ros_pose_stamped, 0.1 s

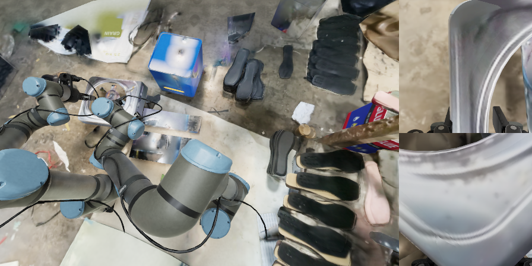R 397 165 103, 7 6 -100, 67 -74 0, 70. L 529 441 117, 30 -1 -95, -5 -100 -1, 45. Camera 190 -261 980, 22 8 -97, 11 -99 -5
right_pose: {position: {x: 0.3966, y: 0.1649, z: 0.1027}, orientation: {x: -0.932, y: -0.361, z: -0.041, w: 0.015}}
right_gripper: {position: 0.0703}
left_pose: {position: {x: 0.5287, y: 0.4406, z: 0.1168}, orientation: {x: -0.988, y: 0.025, z: -0.151, w: 0.000}}
left_gripper: {position: 0.0450}

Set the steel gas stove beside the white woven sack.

right_pose: {position: {x: 0.4054, y: 0.1760, z: 0.1058}, orientation: {x: -0.931, y: -0.361, z: -0.046, w: 0.017}}
right_gripper: {position: 0.0438}
left_pose: {position: {x: 0.5357, y: 0.4486, z: 0.1164}, orientation: {x: -0.988, y: 0.026, z: -0.150, w: -0.002}}
left_gripper: {position: 0.0227}
